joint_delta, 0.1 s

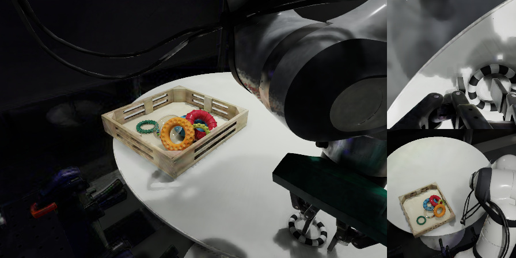R joints -32 28 0 -127 -3 156 -31, 470 -293 16, 1 0 -100, -4 100 -1, 36. Camera 166 -326 359, 56 64 -53, 75 -66 1

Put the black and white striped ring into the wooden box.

R500500500500500500501499
